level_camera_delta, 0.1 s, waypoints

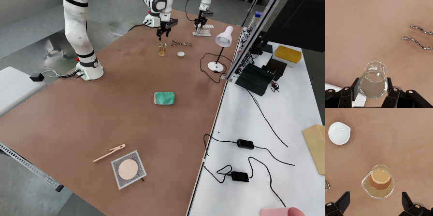R 53 605 1199, 0 100 6, -71 4 -70, 89. L 431 634 1523, -4 100 -4, -94 -5 -34, 51. Camera 760, 6 81 58, 100 -7 0

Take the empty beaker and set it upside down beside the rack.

R504503500494499501499 L515552520505500495459
